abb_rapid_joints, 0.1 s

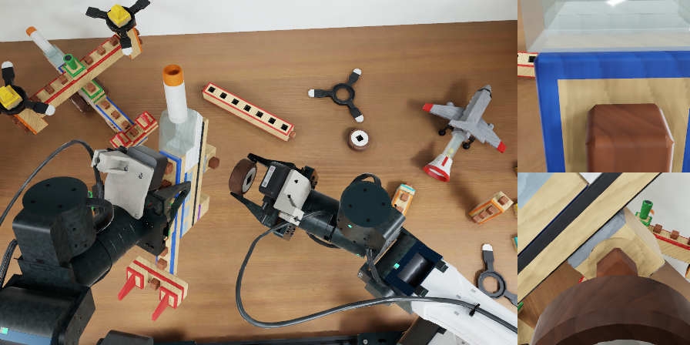R joints 42 61 38 16 -16 -16, 247 38 312, 51 85 -12, 85 -48 23, 51. L joints -13 45 62 -49 18 6, 232 140 343, 71 -49 -51, -51 -85 10, 32. Camera 30 27 893, 36 -1 -93, -5 -100 -1
T_ROB_R: MoveAbsJ [42.1,60.8,37.6,16.1,-16.1,-15.7], vmax, fine, tool0;
T_ROB_R: g_MoveTo 51.0;
T_ROB_L: MoveAbsJ [-13.0,45.5,61.9,-48.8,18.4,5.9], vmax, fine, tool0;
T_ROB_L: g_MoveTo 31.7;

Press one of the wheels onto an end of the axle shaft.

T_ROB_R: MoveAbsJ [42.1,60.7,37.5,16.8,-16.2,-15.7], vmax, fine, tool0;
T_ROB_R: g_MoveTo 10.1;
T_ROB_L: g_MoveTo 0.0;
